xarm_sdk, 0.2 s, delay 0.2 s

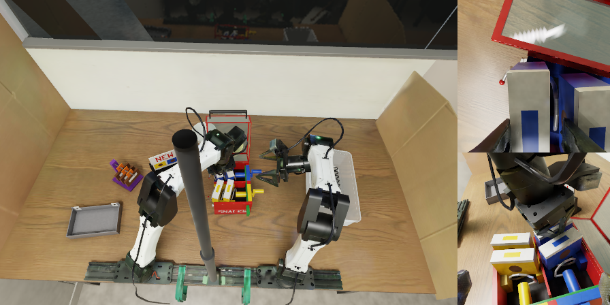R 323 -148 248, 7 93 -35, 97 -15 -20, 92. L 360 2 146, 21 8 -97, 33 -94 -1, 35. Camera -112 -36 1008, 54 0 -84, 3 -100 2
right.set_servo_cartesian([322.9, -147.5, 247.6, -150.6, -66.1, 54.1])
right.set_gripper_position(839)
left.set_servo_cartesian([360.2, 1.9, 145.8, -179.4, -13.0, 19.1])
left.set_gripper_position(321)

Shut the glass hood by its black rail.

right.set_servo_cartesian([325.8, -145.4, 249.8, -154.2, -65.9, 57.5])
right.set_gripper_position(846)
left.set_servo_cartesian([350.6, 2.2, 193.8, -179.2, -14.3, 19.2])
left.set_gripper_position(316)
